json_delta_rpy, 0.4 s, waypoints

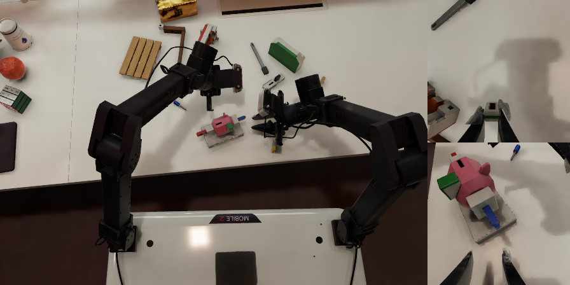R 317 -77 51, 5 81 -58, 98 -16 -14, 27. L 452 37 60, 42 -35 -83, -89 -1 -45, 15. Camera -36 55 902, 33 0 -95, -3 -100 -1

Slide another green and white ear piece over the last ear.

{"right": {"position": {"x": 9.2, "y": -8.2, "z": 13.7}, "rotation": {"roll": 15.2, "pitch": -10.2, "yaw": 5.2}, "grip": 0.32}, "left": {"position": {"x": -27.0, "y": -4.3, "z": 12.0}, "rotation": {"roll": 15.1, "pitch": -1.1, "yaw": -12.3}, "grip": 0.00}}
